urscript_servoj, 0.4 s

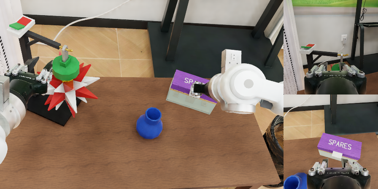R joints -1 43 -53 112 122 -12 75, 535 -168 425, 57 -8 -82, -13 -99 1, 36. L joints 63 2 3 -123 -79 -9 -19, 529 279 561, 91 -28 -30, -30 -96 0, 33. Camera 3 199 1130, 58 -21 -79, -13 -98 16
servoj([-0.0151, 0.7558, -0.9327, 1.9478, 2.1297, -0.2155, 1.3108]) # right
rq_move(164) # right
servoj([1.0932, 0.0372, 0.0509, -2.1544, -1.3770, -0.1647, -0.3266]) # left
rq_move(171) # left

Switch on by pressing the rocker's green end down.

servoj([1.1931, -0.2527, -0.2402, -2.3442, -1.3961, 0.1560, -0.8882]) # left
rq_move(255) # left
